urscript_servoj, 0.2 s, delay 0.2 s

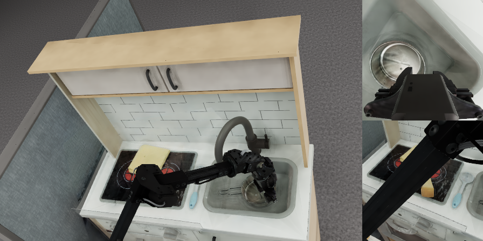R joints -43 46 -16 3 59 1, 315 -293 62, 0 1 -100, -72 -70 -1, 30. Camera -175 -506 970, 57 42 -71, 29 -91 -31
servoj([-0.7481, 0.8032, -0.2765, 0.0463, 1.0224, 0.0184])
rq_move(107)

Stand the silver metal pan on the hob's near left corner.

servoj([-0.7432, 0.8280, -0.2574, 0.0376, 0.9768, 0.0162])
rq_move(99)
